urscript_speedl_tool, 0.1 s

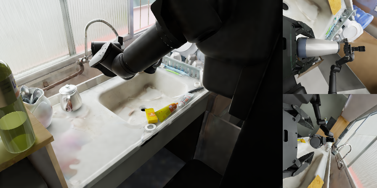R 123 449 1148, -79 11 -61, -30 78 54, 95. L 71 533 1015, 92 26 31, 39 -74 -54, 74. Camera 817, 0 58 81, 100 0 0

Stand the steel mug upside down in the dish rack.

speedl(in_tool([0.000, 0.000, 0.000, 0.00, 0.00, 0.00]), a=5) # right
rq_move(0) # right
speedl(in_tool([-0.001, 0.007, 0.006, -0.05, 0.03, 0.01]), a=5) # left
rq_move(166) # left
